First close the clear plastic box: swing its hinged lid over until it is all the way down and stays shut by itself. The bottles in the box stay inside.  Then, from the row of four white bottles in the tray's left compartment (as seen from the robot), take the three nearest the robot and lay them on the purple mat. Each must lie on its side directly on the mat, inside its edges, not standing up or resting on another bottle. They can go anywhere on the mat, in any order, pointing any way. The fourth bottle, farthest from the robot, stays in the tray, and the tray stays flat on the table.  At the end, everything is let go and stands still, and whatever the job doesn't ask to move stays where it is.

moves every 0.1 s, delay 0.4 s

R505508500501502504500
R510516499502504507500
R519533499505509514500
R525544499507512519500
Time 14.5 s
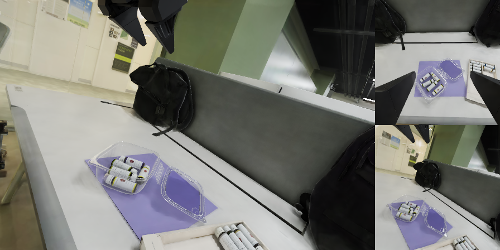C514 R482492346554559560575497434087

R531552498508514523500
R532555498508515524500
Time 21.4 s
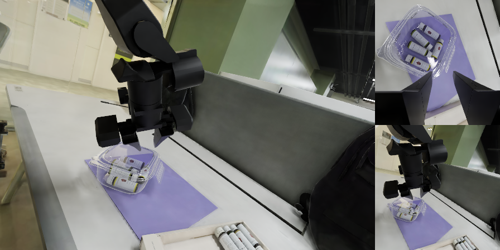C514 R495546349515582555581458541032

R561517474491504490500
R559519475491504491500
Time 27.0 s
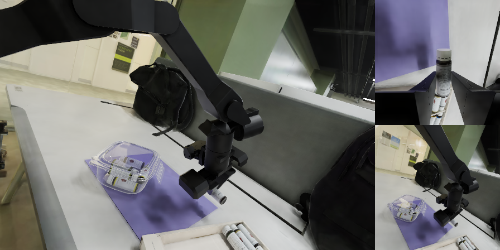C514 R540564359527591532562458566021

R500521500
R501509500
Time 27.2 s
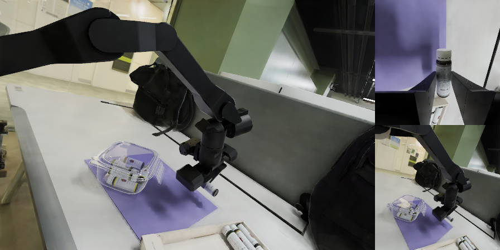C514 R538567368523592532558461571021

R500504500
hold
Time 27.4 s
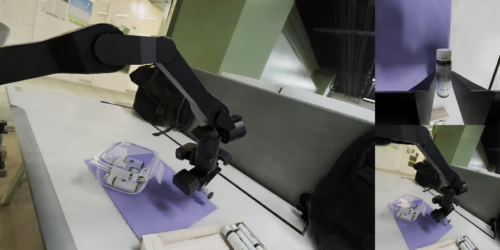C514 R537573369522592532558461572021

hold
R500500500499500500514
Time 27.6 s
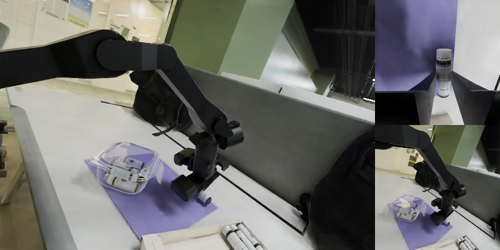C514 R537577369522592532558461572021

R500500499500500500511
R498491497500500500507
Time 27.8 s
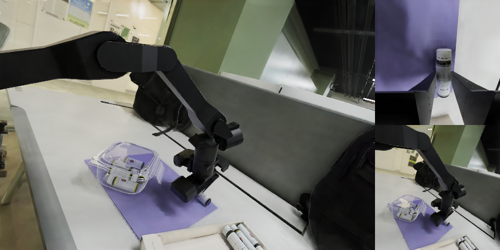C514 R537577369522592532558461572021

R495482495
R497468493
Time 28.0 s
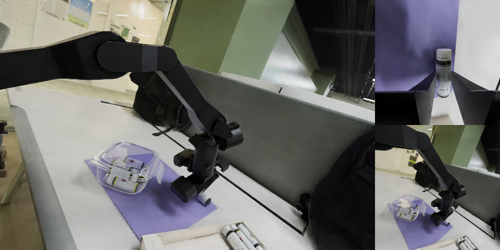C514 R537577369522592532558461572022

R499461492500502500500
R507471480501505499500
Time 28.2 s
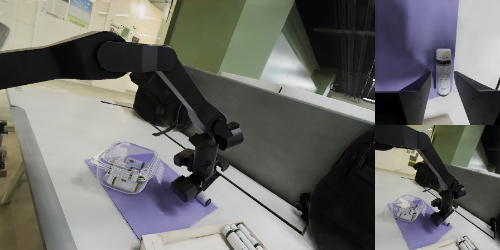C514 R537577369522592532558462572032

R512485467502508497500
R520497449503513496500
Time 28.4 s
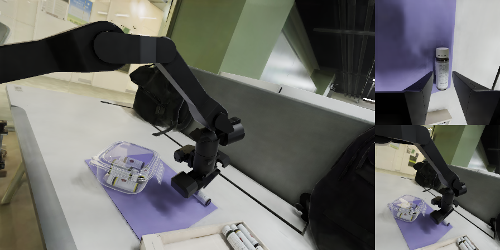C514 R536572368522592532558462572030

R523501441503515496500
R524499440504515495500
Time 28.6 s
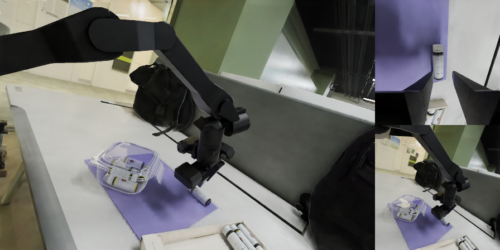C514 R537564367523592532558461571030

R523499441504515495500
R516499457503511497500
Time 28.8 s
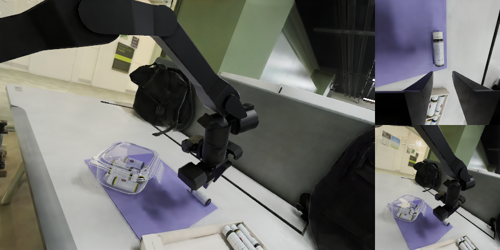C514 R540562359527591532562459566030

R512500470502508498500
R505499487501503499500
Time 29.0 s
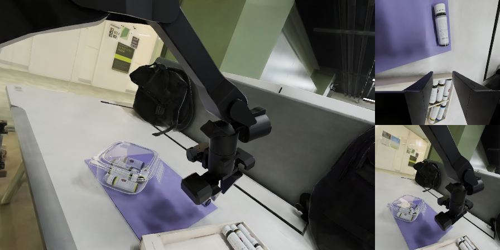C514 R545562347533589531567455558030

R501500495
hold
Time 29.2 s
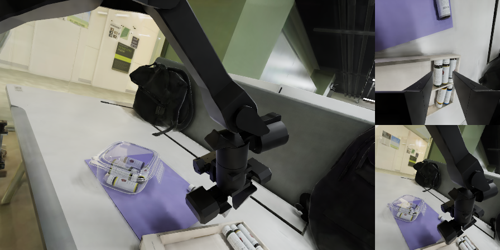C514 R549562336539587529571451550030

hold
hold
